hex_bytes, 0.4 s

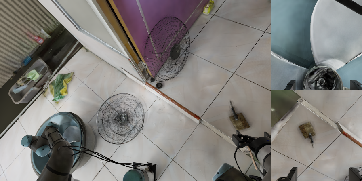R 228 760 87, 4 87 49, -100 -1 9, 88. L -1043 1152 105, 0 100 0, -80 0 -60, 88. Camera 1350, -29 88 38, 95 31 0

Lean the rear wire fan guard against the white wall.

80080080080080080000081C76C405800800800000
